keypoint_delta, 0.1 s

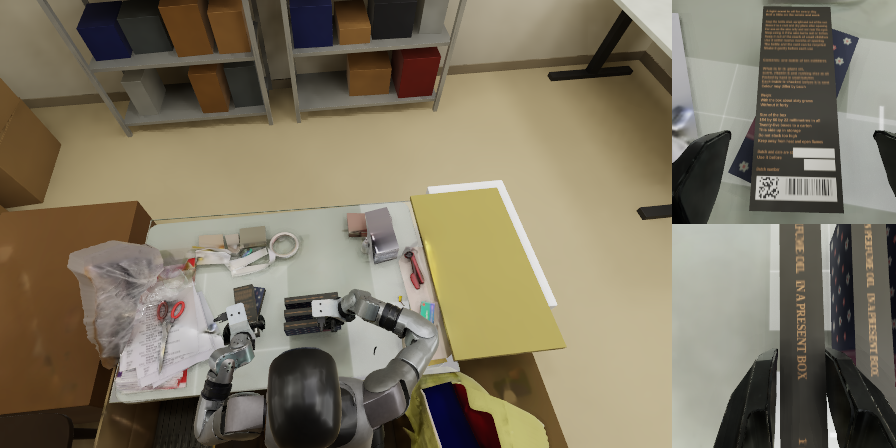R -55 1052 333, -57 82 -7, -11 1 99, 23. L -278 1043 336, -17 71 69, 97 -1 24, 80. Camera 1124, -1 84 54, 100 2 0

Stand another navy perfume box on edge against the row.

R500515502499502514503501489 L492522526509516482500516481
